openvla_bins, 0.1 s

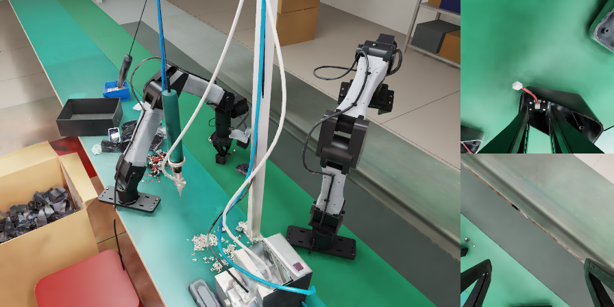R 389 -136 1084, 14 39 91, 95 20 -23, 98. L -25 -4 1410, 1 79 61, -18 61 -77, 24. Camera 882, 0 -79 -61

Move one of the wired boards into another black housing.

128 128 128 128 128 128 255 128 128 128 128 128 128 61
